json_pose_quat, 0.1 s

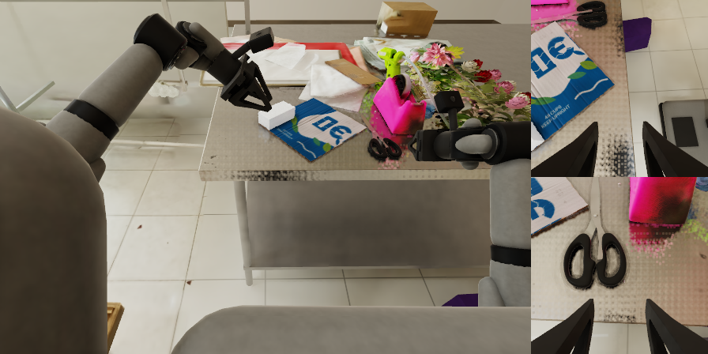R 560 -311 78, 76 4 -65, 5 -100 0, 40. L 575 60 185, -3 -74 -67, -100 4 -1, 36. Base. Camera 65 60 482, 69 0 -72, 1 -100 0
{"right": {"position": [0.560, -0.311, 0.078], "rotation": [0.010, -0.907, -0.022, -0.421], "gripper": 0.040}, "left": {"position": [0.575, 0.060, 0.185], "rotation": [0.292, 0.631, -0.660, 0.285], "gripper": 0.036}, "base": [0.000, 0.000, 0.000]}

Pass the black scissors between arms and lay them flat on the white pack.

{"left": {"position": [0.575, 0.060, 0.186], "rotation": [0.291, 0.631, -0.660, 0.285], "gripper": 0.035}, "base": [0.008, 0.007, 0.000]}
